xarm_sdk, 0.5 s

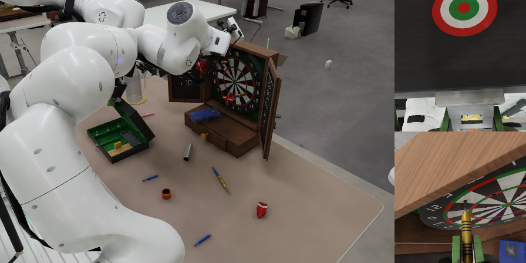R 651 26 283, 69 27 -67, -15 -86 -50, 10. L 309 217 180, -42 2 -91, -6 -100 1, 41. Camera -81 -697 720, 54 61 -58, 75 -66 0
right.set_servo_cartesian([650.9, 26.1, 283.1, -143.5, -33.5, -32.2])
right.set_gripper_position(109)
left.set_servo_cartesian([309.4, 217.2, 179.6, 179.6, 24.6, -3.9])
left.set_gripper_position(427)

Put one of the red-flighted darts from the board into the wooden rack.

right.set_servo_cartesian([638.5, 27.5, 289.4, -144.9, -30.2, -31.7])
right.set_gripper_position(1)
left.set_servo_cartesian([309.9, 220.1, 152.5, 179.9, 8.1, -3.4])
left.set_gripper_position(692)
